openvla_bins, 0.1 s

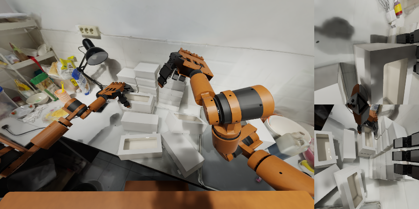R 47 -105 507, -50 65 57, -69 10 -72, 89, tips -130 -40 142, -194 -141 127, -170 -171 125, -146 -198 111. L -232 -17 825, 25 83 49, -42 -37 83, 96, tips -129 41 142, -197 162 116, -167 187 118, -136 209 108. Base. Head 0 45. Camera 708, 0 -72 -70

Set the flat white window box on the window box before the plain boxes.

128 128 128 128 128 128 198 128 128 128 128 128 128 128 128 128 128 128 128 129 127 128 129 130 127 199 128 128 128 128 128 128 128 128 128 128 128 128 128 128 128 128 128
